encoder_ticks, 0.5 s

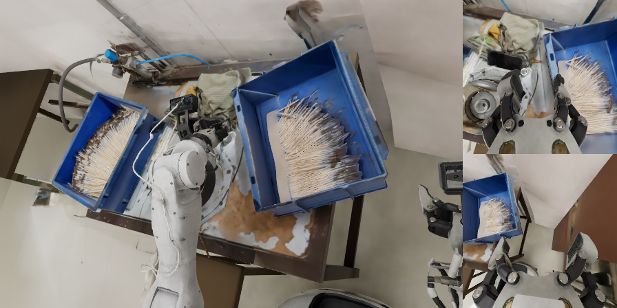R joints -66 -40 80 -135 -49 30 74, 460 -240 318, 83 14 -55, 17 -99 1, 120. L joints 59 -86 -89 -95 91 15 -71, 584 312 189, 71 19 -67, 27 -96 1, 60. Camera 319 -174 881, 23 51 -83, 22 -86 -46
1300,1588,2962,507,1492,2391,2895,120,2724,1072,1030,965,3081,2217,1244,60

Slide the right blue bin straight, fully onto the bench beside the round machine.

1300,1588,2962,507,1492,2391,2895,120,2526,1001,1049,1296,3140,2347,1335,59
